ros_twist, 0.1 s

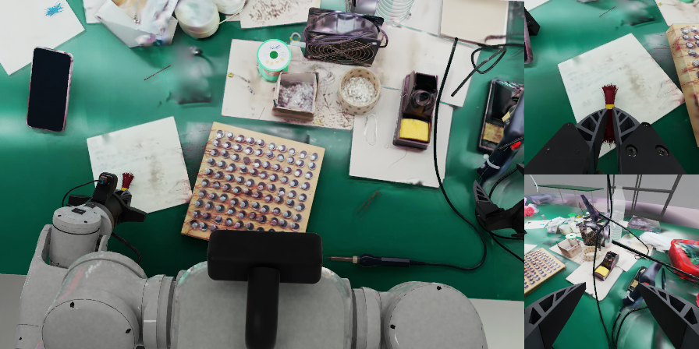R 267 -404 215, 76 33 -56, 42 -91 2, 80. L 244 295 27, 49 -9 -86, -18 -98 0, 13. Camera -21 -2 1394, 23 1 -97, 5 -100 0

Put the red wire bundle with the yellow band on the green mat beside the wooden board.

right_twist: {linear: {x: 0.000, y: 0.000, z: 0.000}, angular: {x: 0.00, y: 0.00, z: 0.00}}
right_gripper: {position: 0.080}
left_twist: {linear: {x: 0.037, y: -0.093, z: 0.124}, angular: {x: 0.00, y: 0.00, z: 0.00}}
left_gripper: {position: 0.000}
